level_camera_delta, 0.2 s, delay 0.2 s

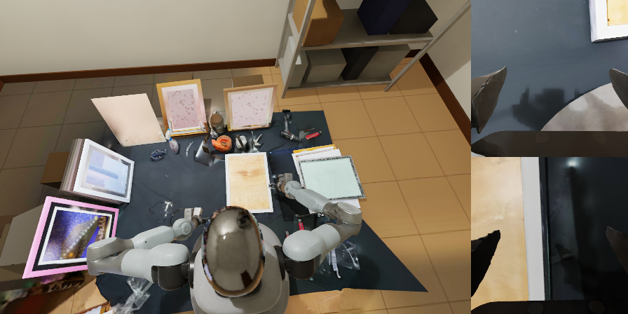R 274 1435 386, -19 93 33, 98 19 3, 92. L -215 1366 146, 27 93 27, 96 -26 -8, 92. Camera 1523, -1 92 39, 100 1 0

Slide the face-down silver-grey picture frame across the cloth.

R452504593505506507501 L582482545497489495501
